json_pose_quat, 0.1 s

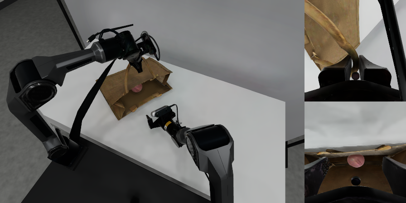R 341 55 58, 48 72 -50, -82 58 4, 87. L 442 205 298, 56 26 -78, 47 67 57, 13. Camera 12 -77 779, 46 21 -86, 42 -91 0
{"right": {"position": [0.341, 0.055, 0.058], "rotation": [0.435, -0.388, 0.774, 0.246], "gripper": 0.087}, "left": {"position": [0.442, 0.205, 0.298], "rotation": [0.230, 0.329, 0.885, 0.235], "gripper": 0.013}}

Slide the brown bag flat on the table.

{"right": {"position": [0.346, 0.060, 0.094], "rotation": [0.476, -0.390, 0.744, 0.259], "gripper": 0.088}, "left": {"rotation": [0.230, 0.329, 0.885, 0.236], "gripper": 0.006}}
